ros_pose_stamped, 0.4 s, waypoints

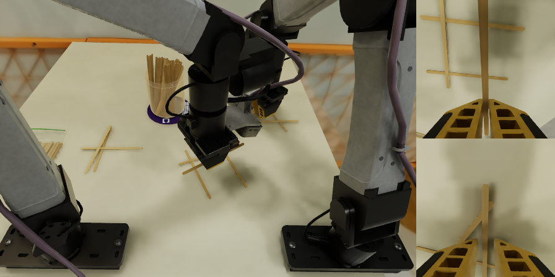R 350 -140 17, -1 -1 -100, 79 61 -2, 15. L 139 0 78, 1 -1 -100, -85 -52 -1, 4. Camera -165 7 454, 69 -2 -72, 0 -100 3
right_pose: {position: {x: 0.3504, y: -0.1401, z: 0.0173}, orientation: {x: -0.443, y: -0.896, z: 0.008, w: 0.002}}
right_gripper: {position: 0.0148}
left_pose: {position: {x: 0.1392, y: -0.0003, z: 0.0780}, orientation: {x: 0.872, y: -0.490, z: 0.008, w: 0.001}}
left_gripper: {position: 0.0042}

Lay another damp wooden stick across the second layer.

right_pose: {position: {x: 0.3504, y: -0.1400, z: 0.0095}, orientation: {x: -0.443, y: -0.896, z: 0.009, w: 0.001}}
right_gripper: {position: 0.0147}
left_pose: {position: {x: 0.1344, y: -0.0165, z: 0.0341}, orientation: {x: 0.840, y: -0.542, z: -0.001, w: -0.003}}
left_gripper: {position: 0.0009}
